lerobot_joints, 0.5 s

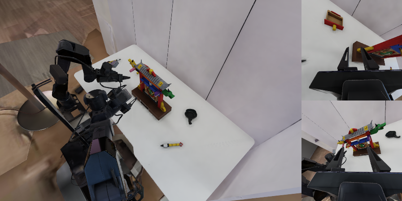R joints 67 81 -46 -14 -47 49, 238 -82 336, 93 28 -24, 12 -85 -52, 69. L joints -26 118 -21 -70 14 -41, 384 186 114, 87 -17 -47, 10 -86 50, 37. Camera 30 -471 900, 37 43 -82, 76 -65 0
{"right_j1.pos": 67.0, "right_j2.pos": 81.3, "right_j3.pos": -46.2, "right_j4.pos": -13.9, "right_j5.pos": -47.3, "right_j6.pos": 49.0, "right_grip.pos": 72, "left_j1.pos": -26.2, "left_j2.pos": 117.9, "left_j3.pos": -20.6, "left_j4.pos": -70.5, "left_j5.pos": 14.2, "left_j6.pos": -41.2, "left_grip.pos": 38}

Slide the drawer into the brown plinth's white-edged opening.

{"right_j1.pos": 67.0, "right_j2.pos": 81.3, "right_j3.pos": -46.2, "right_j4.pos": -13.9, "right_j5.pos": -47.3, "right_j6.pos": 49.0, "right_grip.pos": 72, "left_j1.pos": -20.8, "left_j2.pos": 126.4, "left_j3.pos": -27.8, "left_j4.pos": -68.9, "left_j5.pos": 16.4, "left_j6.pos": -27.4, "left_grip.pos": 39}
